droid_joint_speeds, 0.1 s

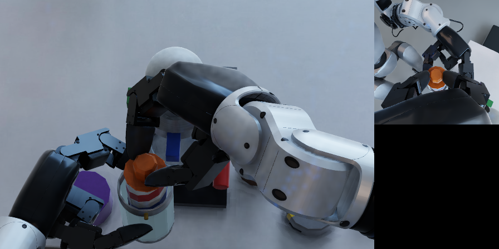R joints -83 -42 59 -15 45 64 1, 279 36 253, -36 54 -76, 86 52 -4, 18, tips -13 63 126, -14 90 123, -50 35 57. L joints -7 6 -4 -33 22 49 -30, 277 47 186, 5 -97 -25, 100 6 -1, 51, tips 9 49 127, 11 110 134, 44 38 56. Camera 4 -1 863, 46 1 -89, 2 -100 0

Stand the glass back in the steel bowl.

[0.09, 0.01, 0.04, 0.00, -0.05, -0.06, -0.05, 1.00, 0.000, 0.000, 0.000, 0.000, 0.000, 0.000, 0.000, 0.000, 0.000, -0.09, 0.03, -0.02, -0.14, 0.04, 0.22, -0.07, 0.93, 0.000, 0.000, 0.000, 0.000, 0.000, 0.000, 0.000, 0.000, 0.000]
